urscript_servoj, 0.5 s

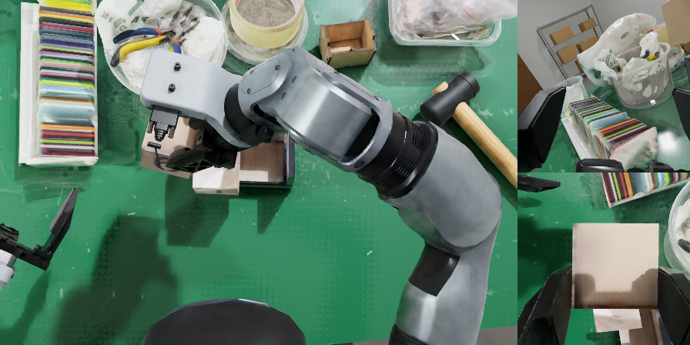R joints -120 -39 54 18 76 79 43, 276 53 159, -1 63 -78, 95 -25 -21, 51. L joints -63 116 -109 -14 -48 -75 10, 248 211 131, 83 -56 9, -47 -77 -43, 81. Camera 130 -7 746, 18 -3 -98, -5 -100 2
servoj([-2.0917, -0.6872, 0.9430, 0.3111, 1.3326, 1.3788, 0.7484]) # right
rq_move(95) # right
servoj([-1.0949, 2.0262, -1.8991, -0.2375, -0.8416, -1.3138, 0.1772]) # left
rq_move(2) # left

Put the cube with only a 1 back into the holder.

servoj([-2.2206, -0.9175, 1.2009, 0.0481, 1.2051, 1.2707, 1.0169]) # right
rq_move(138) # right
servoj([-1.0949, 2.0268, -1.9040, -0.2331, -0.8416, -1.3164, 0.1801]) # left
rq_move(1) # left
